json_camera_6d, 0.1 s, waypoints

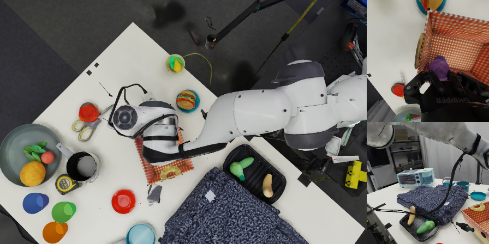R -156 32 1136, 0 13 99, 50 86 -11, 37. Camera 1215, 0 -14 -99
{"arm": {"position": [-0.156, 0.032, 1.136], "rotation": [0.864, -0.499, 0.062, 0.503, 0.857, -0.109], "gripper": 0.037}}

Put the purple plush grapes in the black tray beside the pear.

{"arm": {"position": [-0.153, 0.034, 1.134], "rotation": [0.864, -0.498, 0.070, 0.503, 0.855, -0.124], "gripper": 0.000}}
